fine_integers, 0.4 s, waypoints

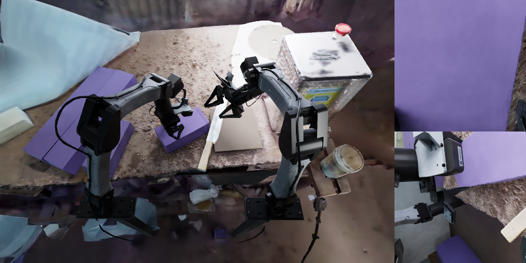R 311 -92 199, -15 80 -58, 7 -58 -81, 98. L 302 79 75, -14 -12 -98, -84 -51 18, 97. Camera -170 -34 885, 49 1 -87, 1 -100 -1
31080,-9244,19897,-21908,-1608,1208,9765,30202,7947,7515,25859,-14531,-871,9705

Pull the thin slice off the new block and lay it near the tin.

31073,-9246,19874,-21907,-1612,1200,9820,29648,7381,6304,26233,-14666,-59,9802
